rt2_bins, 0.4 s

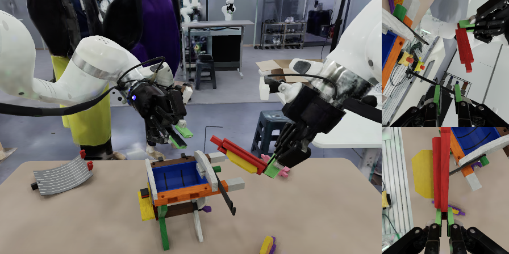R 372 -166 252, -2 51 -86, 98 -16 -11, 11. L 426 8 290, -72 -60 -34, -4 -46 89, 22. Camera -90 -28 567, 90 3 -44, 3 -100 -2

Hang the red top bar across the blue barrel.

0 127 158 128 121 103 179 255 111 143 136 125 160 85 192
